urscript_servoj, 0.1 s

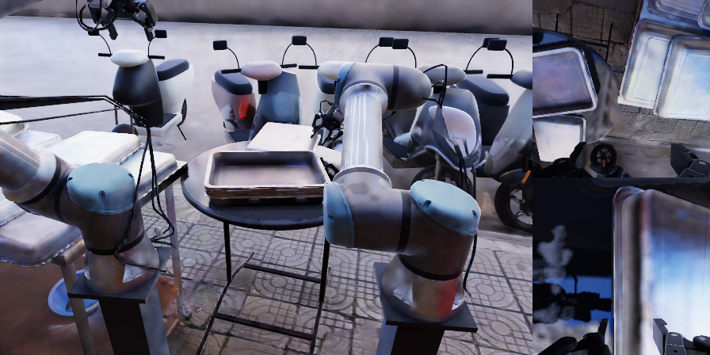R joints 85 -19 37 -107 -60 3, 890 -123 46, 3 51 -86, 15 85 50, 50. L joints 72 -127 112 -103 -81 -15, 372 376 514, 48 1 -88, 1 100 2, 88. Camera -578 -60 661, 87 9 -48, 11 -99 0
servoj([1.4819, -0.3313, 0.6430, -1.8648, -1.0430, 0.0594]) # right
rq_move(109) # right
servoj([1.2627, -2.2126, 1.9535, -1.7903, -1.4157, -0.2564]) # left
rq_move(0) # left

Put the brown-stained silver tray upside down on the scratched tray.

servoj([1.5376, -0.3942, 0.6617, -1.8332, -1.2484, 0.1132]) # right
rq_move(103) # right
